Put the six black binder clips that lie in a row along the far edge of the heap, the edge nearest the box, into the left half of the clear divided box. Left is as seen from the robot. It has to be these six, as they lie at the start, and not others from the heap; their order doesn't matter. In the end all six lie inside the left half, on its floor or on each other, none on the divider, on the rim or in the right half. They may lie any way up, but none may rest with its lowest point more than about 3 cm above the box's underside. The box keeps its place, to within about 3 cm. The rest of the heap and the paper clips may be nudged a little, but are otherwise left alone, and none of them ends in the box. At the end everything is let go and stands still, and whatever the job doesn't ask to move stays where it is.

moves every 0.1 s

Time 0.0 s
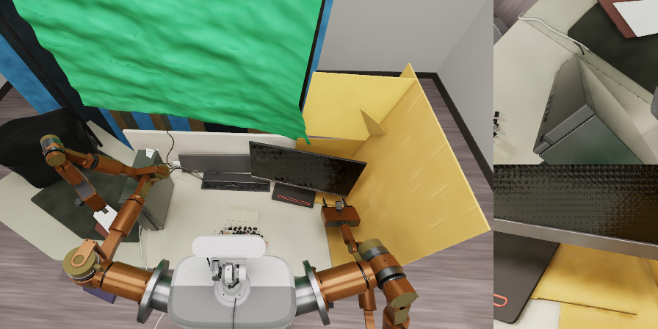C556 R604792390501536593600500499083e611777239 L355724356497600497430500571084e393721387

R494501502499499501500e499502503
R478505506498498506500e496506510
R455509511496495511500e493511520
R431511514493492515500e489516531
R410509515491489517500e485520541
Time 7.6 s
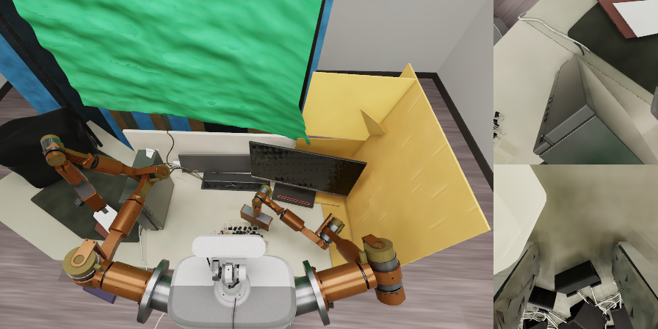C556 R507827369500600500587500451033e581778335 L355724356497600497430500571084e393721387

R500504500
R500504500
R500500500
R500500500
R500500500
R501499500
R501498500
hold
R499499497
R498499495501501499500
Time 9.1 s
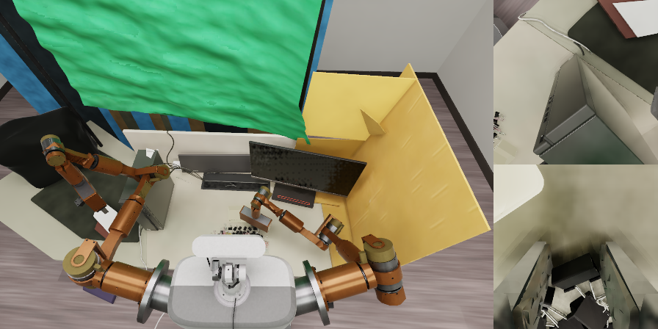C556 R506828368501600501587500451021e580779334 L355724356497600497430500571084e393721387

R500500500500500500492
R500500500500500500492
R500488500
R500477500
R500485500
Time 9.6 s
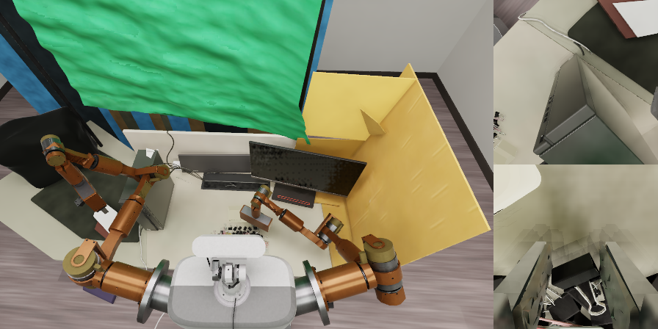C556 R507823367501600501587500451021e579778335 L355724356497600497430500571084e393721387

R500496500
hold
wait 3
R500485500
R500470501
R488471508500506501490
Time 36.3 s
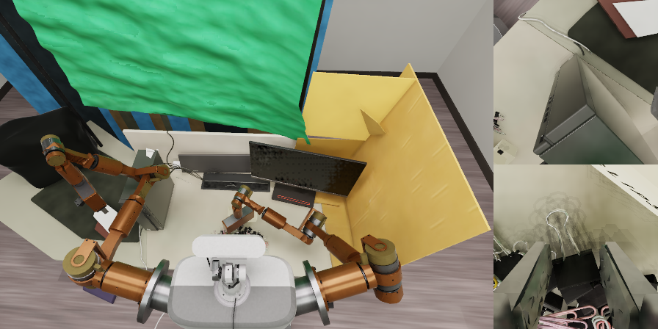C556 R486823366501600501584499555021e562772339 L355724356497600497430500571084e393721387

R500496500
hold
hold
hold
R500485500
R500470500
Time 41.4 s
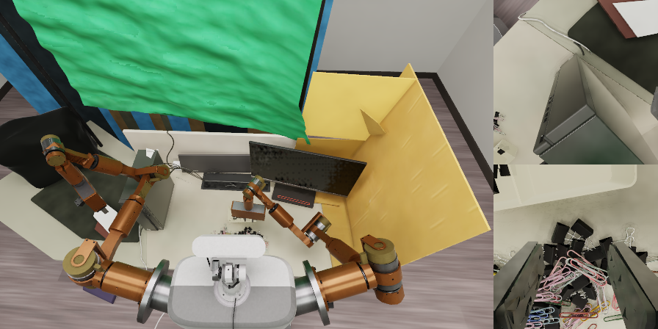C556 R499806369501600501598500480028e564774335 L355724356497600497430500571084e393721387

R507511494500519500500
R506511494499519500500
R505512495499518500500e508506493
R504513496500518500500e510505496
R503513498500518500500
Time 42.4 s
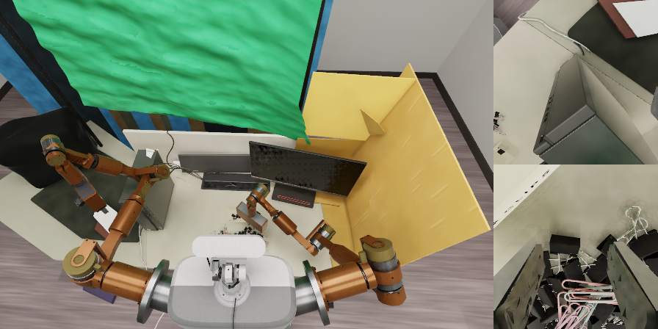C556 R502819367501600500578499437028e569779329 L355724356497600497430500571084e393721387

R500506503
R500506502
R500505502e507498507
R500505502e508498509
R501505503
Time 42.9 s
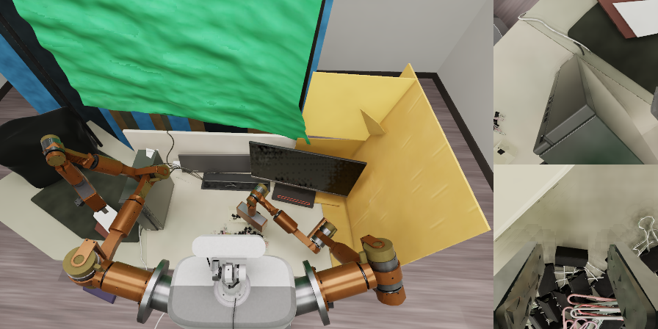C556 R502822368501600500577500437028e571779331 L355724356497600497430500571084e393721387

R501504502
hold
hold
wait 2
R498503500500495500500
R497507500500490500500
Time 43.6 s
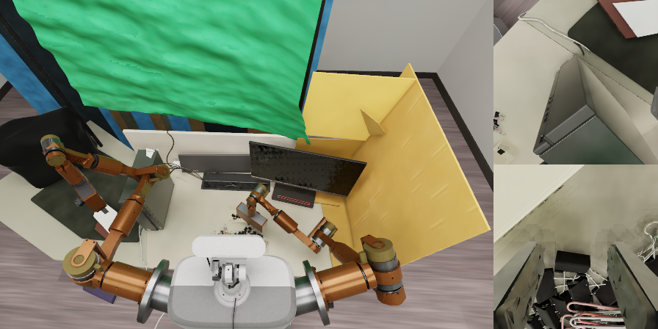C556 R502824368501600500581499441028e572779331 L355724356497600497430500571084e393721387

R498506501500493500500
R500507501
R500508500e507499505
R500508500e507499506
R499504498
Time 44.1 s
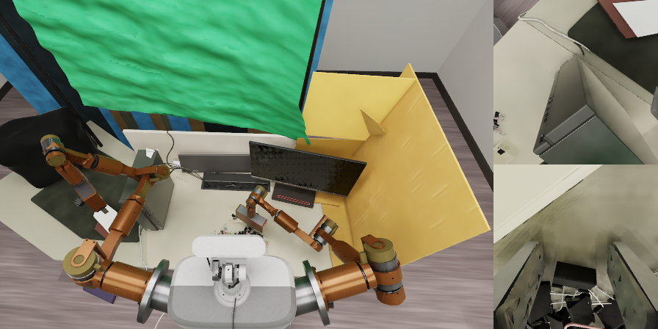C556 R501827368501600500583499444028e573778333 L355724356497600497430500571084e393721387

R497501495
R497500496
R498500497
R500500499500500500484e504498505
R500500500500500500484e504498506
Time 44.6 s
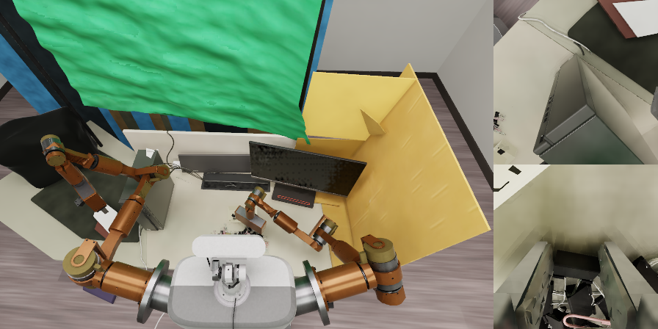C556 R500827366501600500583499444020e573778333 L355724356497600497430500571084e393721387

R500500501500500500493
R500500500500500500493
R500500499500500500493
R500496500
R500492500
R500491500
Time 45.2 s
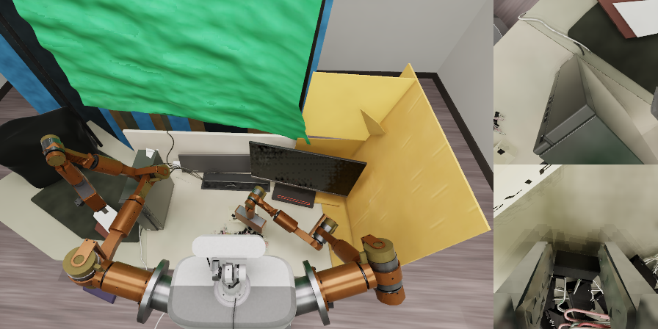C556 R500826367501600500583499444020e573777334 L355724356497600497430500571084e393721387

R500491500
R500491500
R500491500e503495510
R500495500e504496508
hold
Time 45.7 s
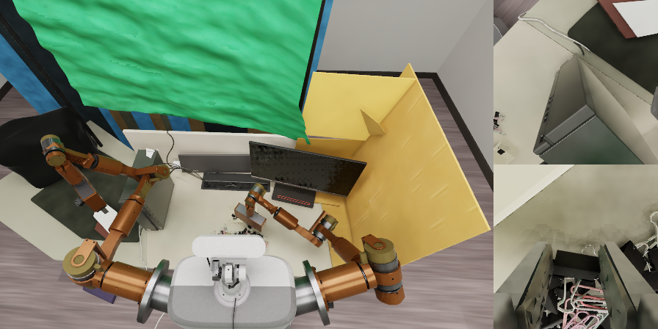C556 R500821367500600500583500444020e573776337 L355724356497600497430500571084e393721387

hold
hold
R500486500
R500471500
R485467513500492501490
R472470526500485500490
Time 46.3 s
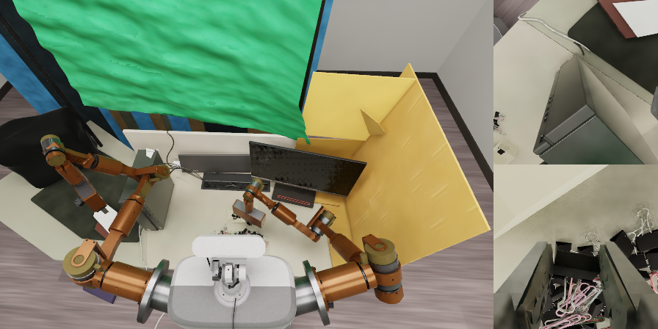C556 R497812370501600500587499451020e570771343 L355724356497600497430500571084e393721387

R467470531501484500490
R467469530501484500490
R472484526500483500490
R476499521500483501490
R482513516500484500490e486491501
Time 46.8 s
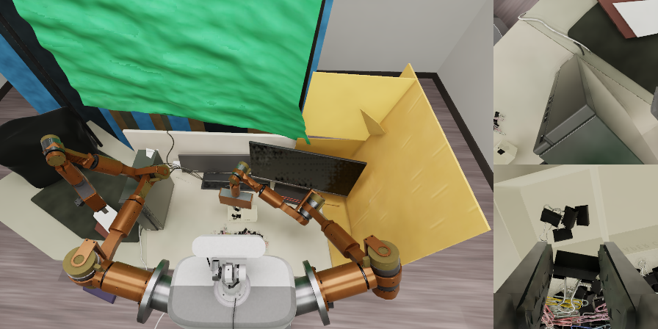C556 R483804384501600500598500480020e558757354 L355724356497600497430500571084e393721387

R485519514500484500490e486496497
R490524508500484500490
R494525505500485500490
R497517502500491500490
R499513502
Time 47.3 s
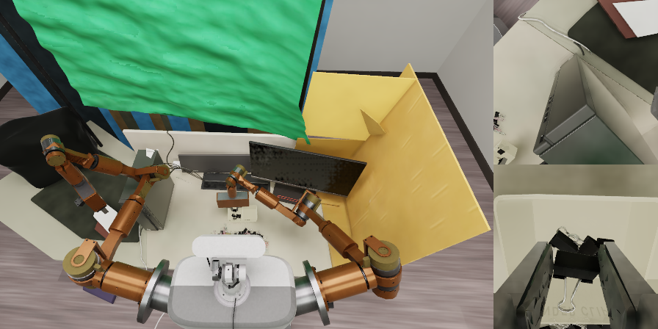C556 R479815388500600500600500503020e554757353 L355724356497600497430500571084e393721387

R500514502
R500514502e496507490
R500512501e495507490
R499510499
R499508500
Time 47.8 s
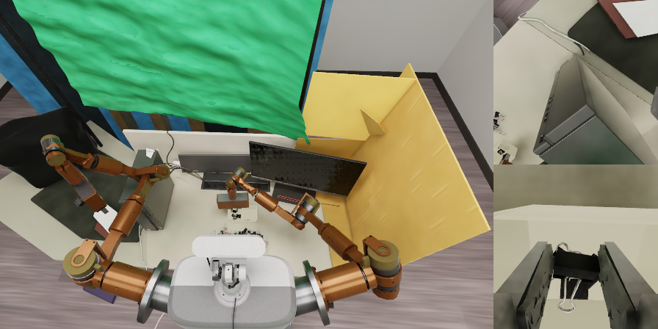C556 R479820389500600501600500503020e553759350 L355724356497600497430500571084e393721387

R500506501
R500505501
R500505501
R500505501
R500505500
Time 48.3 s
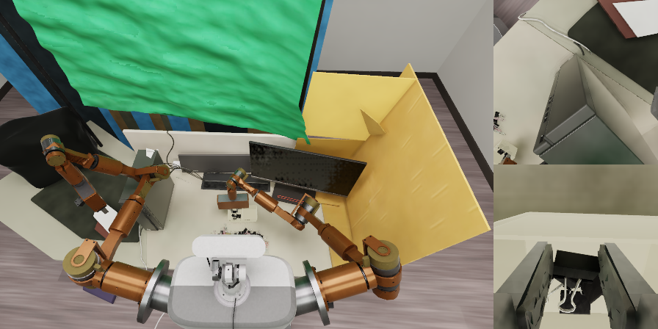C556 R479823389500600501600500503020e553759350 L355724356497600497430500571084e393721387

R500503500500500500514e497503495
R500501500500500500510e497502496
hold
hold
hold
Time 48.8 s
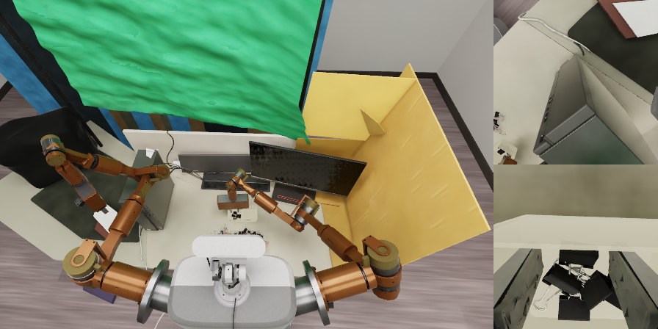C556 R479824390500600501600500504030e553760349 L355724356497600497430500571084e393721387

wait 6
R500482500
R500464500
R510464487500507500493
R521471474500514500493
R526475468500516500500
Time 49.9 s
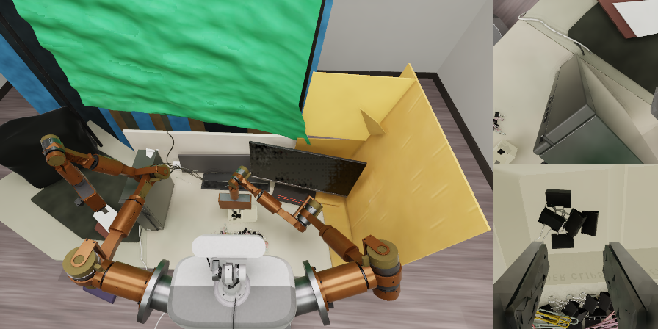C556 R484809382500600501600500490024e556762348 L355724356497600497430500571084e393721387

R526475468500516500500
R521489473500516500500
R517503478500516500500
R515514482500516500500
R512519484500516500500
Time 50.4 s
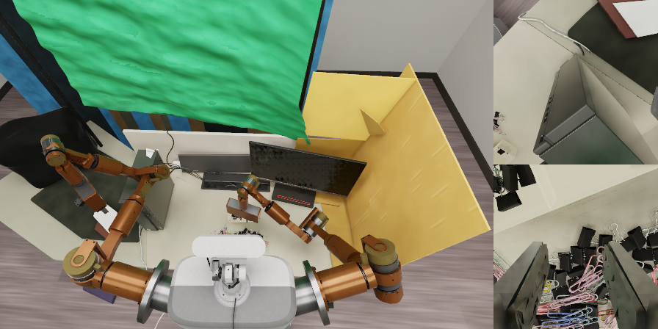C556 R493807369500600501592500461024e562771339 L355724356497600497430500571084e393721387

R508523489500516500500
R505522494500514500500
R503517496500510500500e508505497
R501513499500504500500e508501504
R502513502
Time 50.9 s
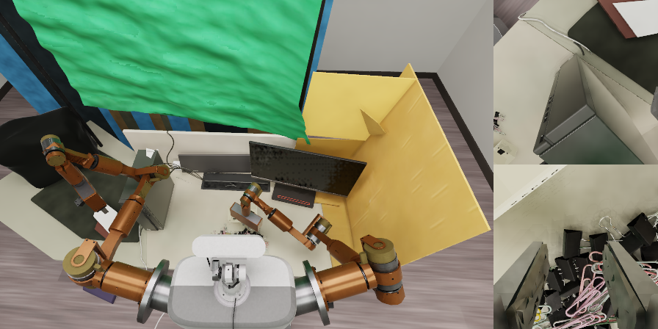C556 R495817366500600501583500445024e566776334 L355724356497600497430500571084e393721387

R500510502
R500508501
R500507501e505498507
R501506501e505497508
R501505501
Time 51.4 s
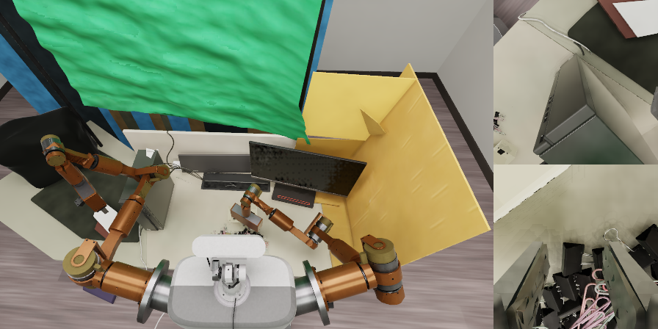C556 R495821367500600501584500445024e568776335 L355724356497600497430500571084e393721387

R500505501
R500505501
R500504501
Re502497506
Re502497506
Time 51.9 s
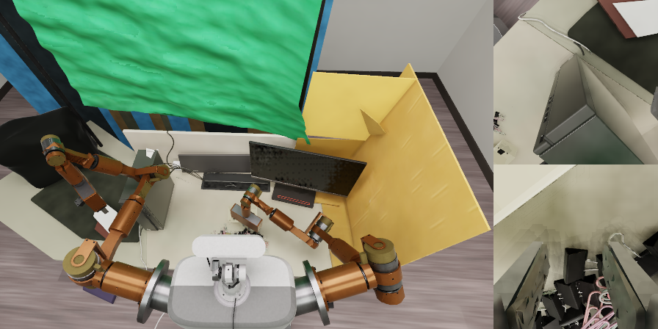C556 R495823367500600501584500445024e569776335 L355724356497600497430500571084e393721387

hold
hold
hold
R501502501
R501503502
R500504503
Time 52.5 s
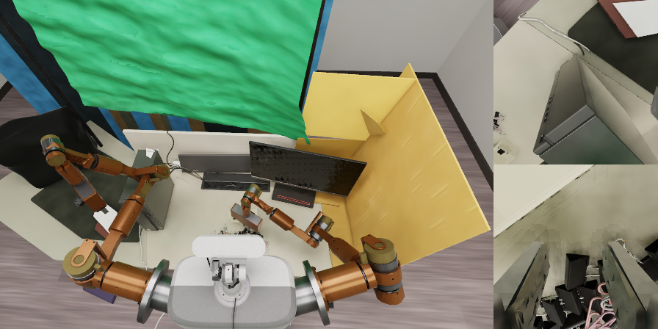C556 R495823368500600501583500445024e569775336 L355724356497600497430500571084e393721387

R500505503
R501504502
R500504501e503497506
R500505501e503497506
R501505501
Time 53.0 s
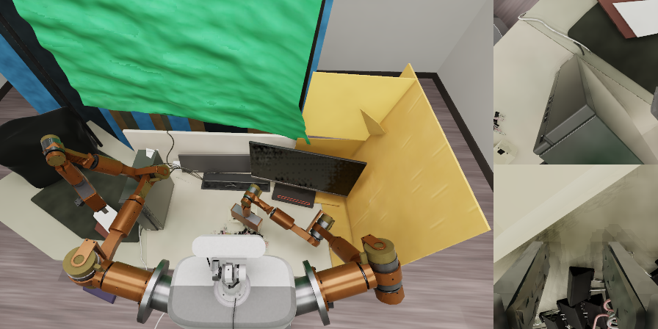C556 R495826369500600501584500445024e570775337 L355724356497600497430500571084e393721387

R500505500
R500505500
R500505500
R500504500
R500504500
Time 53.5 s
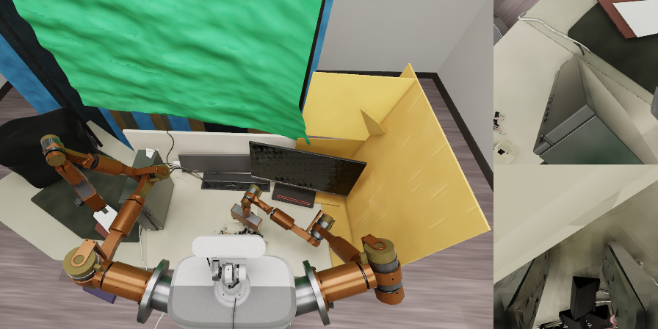C556 R495828369500600501583501445024e571775337 L355724356497600497430500571084e393721387

R500504500
R500504500e502498505
R500500500
R500500500
R500501499
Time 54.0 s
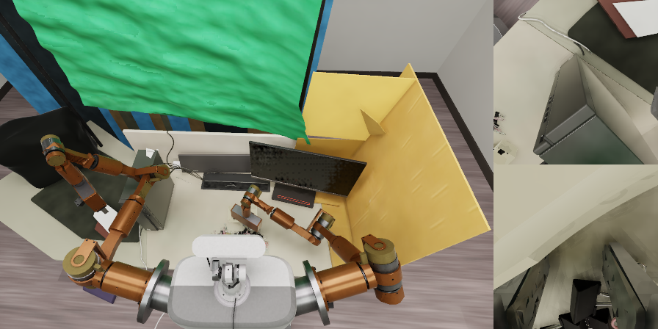C556 R495828369500600501584501445024e571775338 L355724356497600497430500571084e393721387

R500499500
R501498500
R501498500
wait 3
R502500498
R503500496499500499500
R501500496
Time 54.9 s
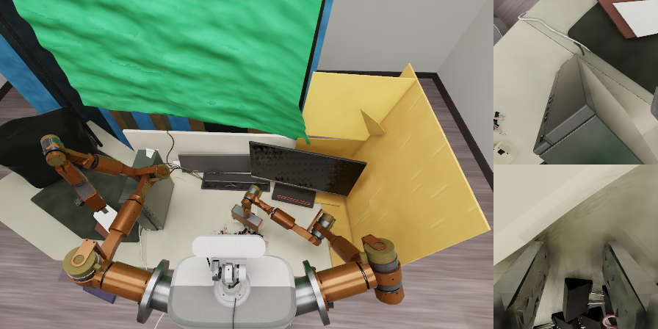C556 R496828369500600501584500445024e572775338 L355724356497600497430500571084e393721387

R498500496
R498500495
R497500495
R498500497
R499500498
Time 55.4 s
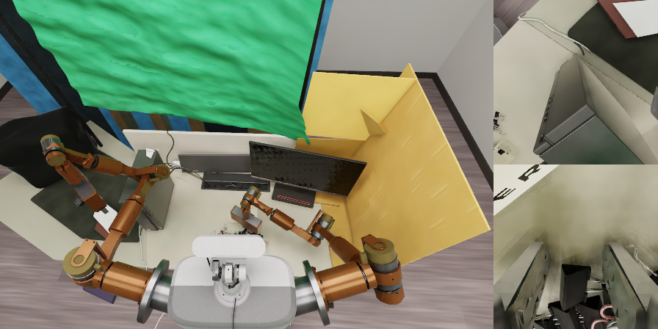C556 R495828367501600500584500445024e571775337 L355724356497600497430500571084e393721387

R499500498
Re503498504
Re503498505
hold
hold
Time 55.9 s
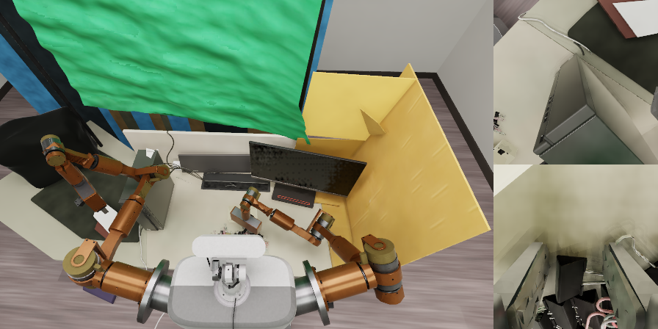C556 R495828366501600500584499445024e571775338 L355724356497600497430500571084e393721387

hold
R500500500500500500483
R500500500500500501483
R500488500500500501495
R500476500500500500495
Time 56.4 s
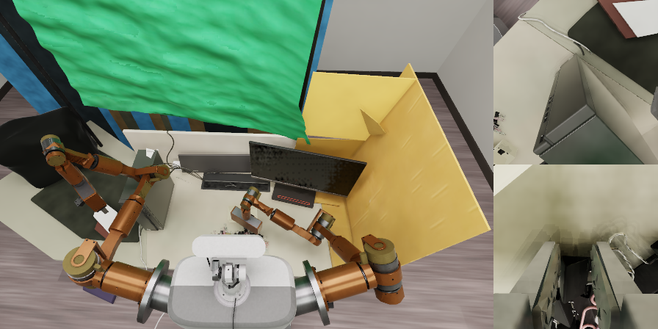C556 R495825366501600500584499445013e572775338 L355724356497600497430500571084e393721387

R500484500500500500495
R500495501
hold
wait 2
R500485500
R500471500
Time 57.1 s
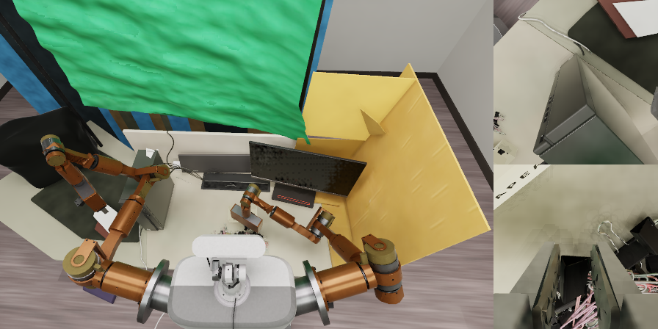C556 R496819366501600500583499445013e570772341 L355724356497600497430500571084e393721387

R489471511
R480475523
R476475528
R476475528
R477491526
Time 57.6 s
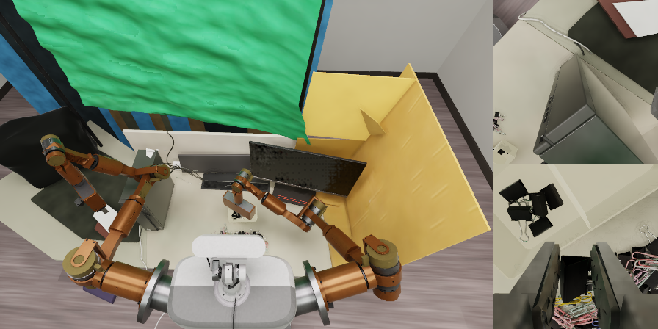C556 R486806378501600500583500445013e560763349 L355724356497600497430500571084e393721387

R478507525
R485519517e484495496
R491523509e490502491
R494519505
R497516502
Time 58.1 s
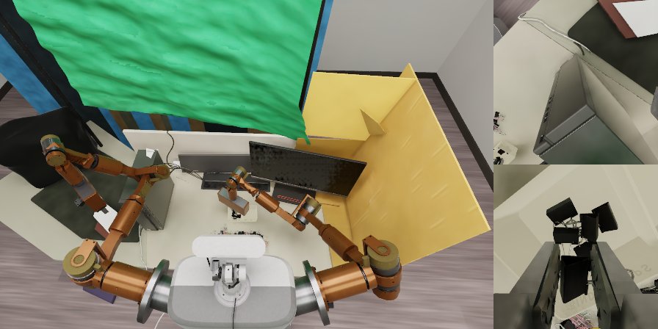C556 R480814385500600500583500445013e554760349 L355724356497600497430500571084e393721387

R498515500
R499513500
R499510500
R500508500
R500507500
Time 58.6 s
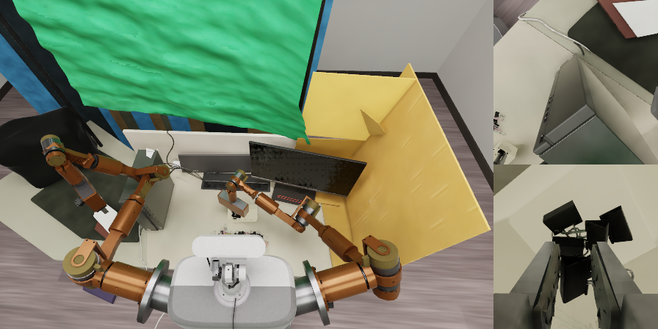C556 R479820385500600500583500445013e553761348 L355724356497600497430500571084e393721387

R499506500
R499505500
R500505499e497503494
R500505500e497503494
R499504499
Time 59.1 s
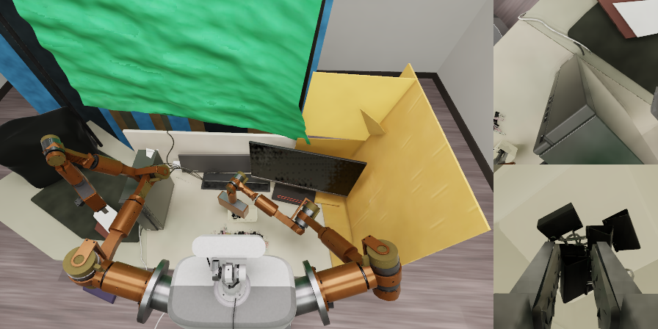C556 R479823385501600501584500445013e553762346 L355724356497600497430500571084e393721387

R500502500500500500514
R500501500500500500510
hold
hold
hold
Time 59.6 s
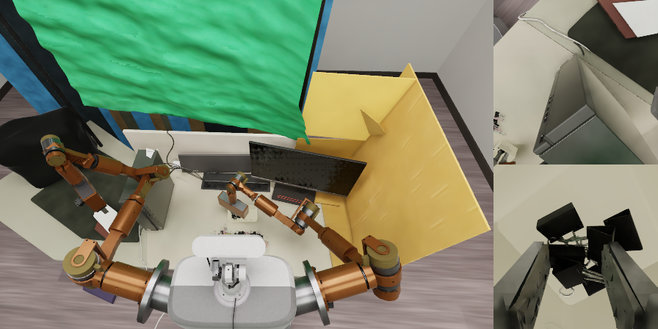C556 R479823385501600500583500445023e553762346 L355724356497600497430500571084e393721387

hold
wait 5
R500484500500500500507
R500469500500500500507
R500460500500500500532
R500456501500500500530
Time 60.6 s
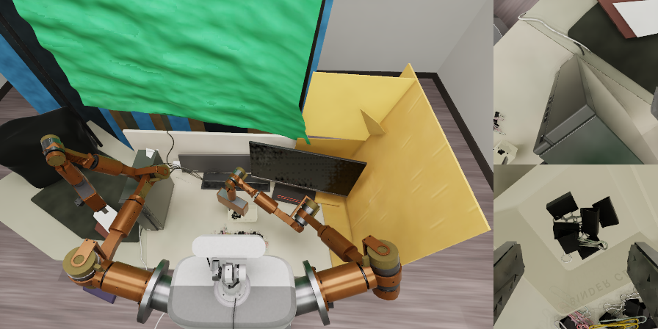C556 R479811384501600500584499445054e552760348 L355724356497600497430500571084e393721387

R499464501501500500512
R500473501
R500487500
R500497500
hold
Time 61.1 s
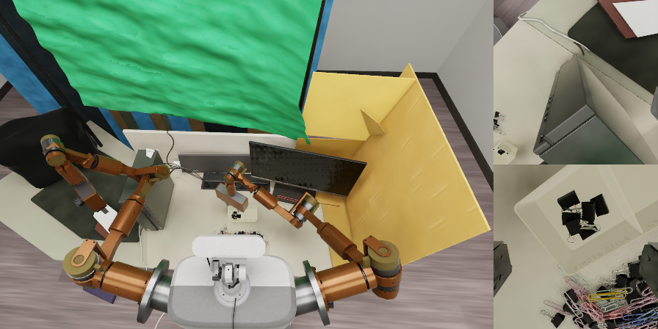C556 R479802385501600501584500445060e551756351 L355724356497600497430500571084e393721387

hold
hold
hold
hold
hold
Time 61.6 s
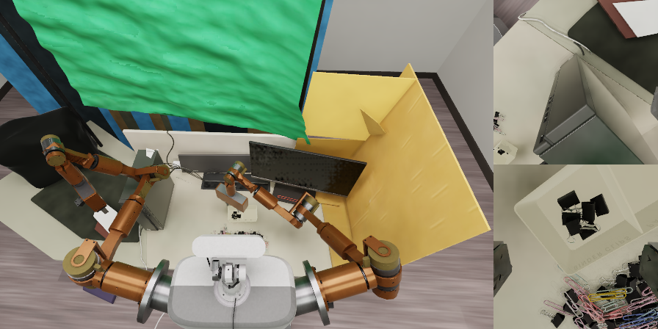C556 R479802385501600501584500445060e551756351 L355724356497600497430500571084e393721387

hold
hold
hold
hold
hold
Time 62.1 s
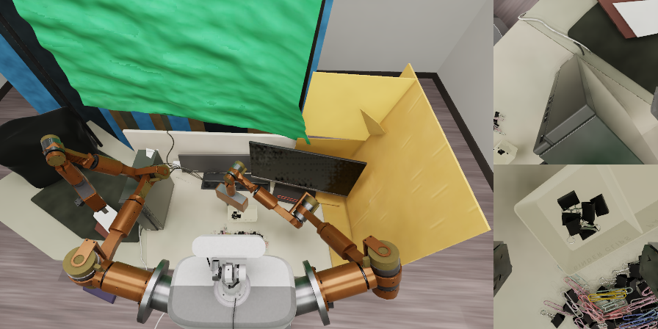C556 R479802385501600501584500445060e551756351 L355724356497600497430500571084e393721387

done
